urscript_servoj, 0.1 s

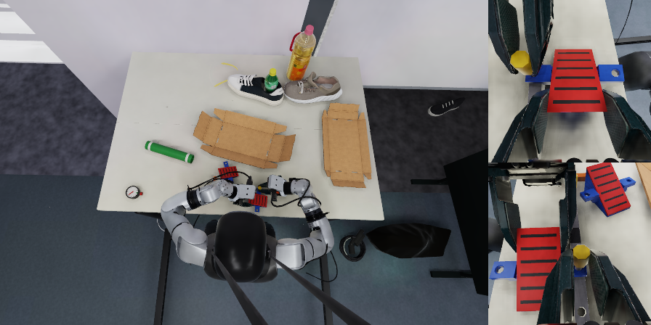R joints -17 -47 14 -11 23 20 67, 237 -63 50, 5 87 -48, 100 -7 -2, 13. L joints -45 43 -51 -29 -30 52 -40, 197 -32 33, -5 -71 -70, -100 7 0, 46. Camera 14 4 1000, 33 0 -95, 6 -100 2
servoj([-0.2959, -0.8241, 0.2517, -0.1953, 0.3965, 0.3503, 1.1659]) # right
rq_move(214) # right
servoj([-0.7882, 0.7432, -0.8871, -0.5038, -0.5228, 0.9125, -0.6992]) # left
rq_move(111) # left

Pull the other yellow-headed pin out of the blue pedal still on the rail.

servoj([-0.3204, -0.8562, 0.2138, -0.2514, 0.4442, 0.4057, 1.1778]) # right
rq_move(255) # right
servoj([-0.7827, 0.7455, -0.8913, -0.5004, -0.5274, 0.9309, -0.6954]) # left
rq_move(254) # left
